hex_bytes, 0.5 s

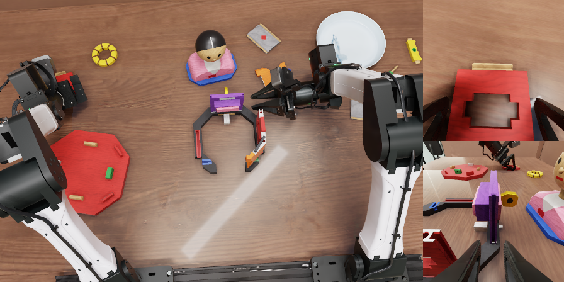R 95 798 378, -96 27 -4, -5 0 100, 26. L -415 836 438, -21 71 68, 95 -1 30, 92. Camera 850, -2 94 33, 100 2 0

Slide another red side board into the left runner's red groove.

800800800800800800BB37FB7FB807800800800000
